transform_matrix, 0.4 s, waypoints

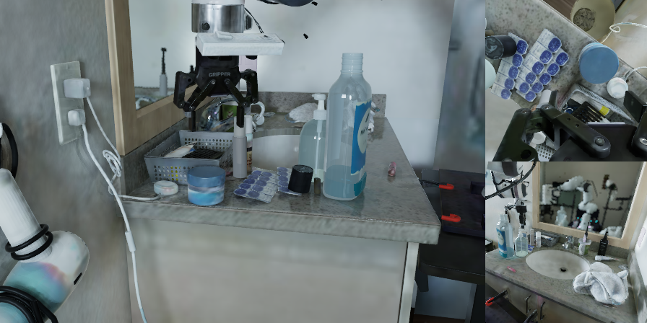R 573 370 126, 5 -5 -100, 73 68 0, 87. Camera 248 1118 315, 33 -90 -29, -94 -35 0
matrix: -0.679 0.733 0.047 0.573 0.731 0.680 -0.050 0.370 -0.069 0.000 -0.998 0.126; gripper: 0.087

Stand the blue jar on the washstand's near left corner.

matrix: -0.639 0.769 -0.008 0.580 0.769 0.639 -0.005 0.402 0.002 -0.009 -1.000 0.065; gripper: 0.088
